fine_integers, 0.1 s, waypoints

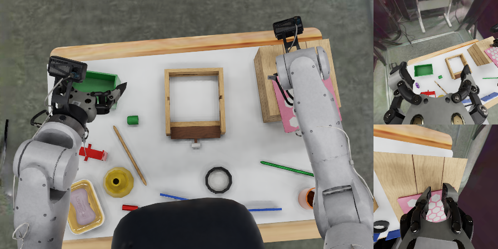R 523 -341 128, 28 -27 -92, 12 -94 31, 26. L 477 164 331, 80 -30 -52, -31 -95 7, 121. Camera 186 -9 1345, 17 -1 -99, -8 -100 0
52281,-34144,12799,28107,2273,3765,2588,47738,16374,33118,25404,-3633,14096,12060

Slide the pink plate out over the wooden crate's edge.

52285,-34143,12800,28177,2254,3796,2646,46730,7287,35716,24298,-5641,13546,12060
